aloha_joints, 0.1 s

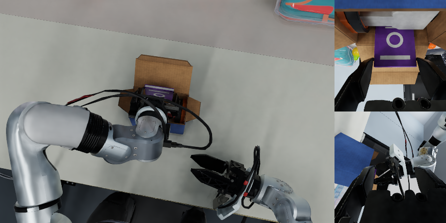R joints -20 -63 30 -5 -86 -34 -57, 210 -60 131, 7 99 10, -53 -5 85, 58. L joints -117 46 -117 -30 35 29 -64, 331 57 144, 73 10 -68, -14 99 0, 62. Camera 115 -26 899, 24 7 -97, 28 -96 0
[-2.047, 0.801, -2.050, -0.527, 0.610, 0.508, -1.117, 0.76, -0.346, -1.100, 0.520, -0.079, -1.500, -0.590, -0.996, 0.71]

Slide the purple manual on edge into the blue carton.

[-2.020, 0.784, -2.057, -0.510, 0.614, 0.516, -1.106, 0.62, -0.346, -1.100, 0.520, -0.079, -1.500, -0.590, -0.996, 0.71]
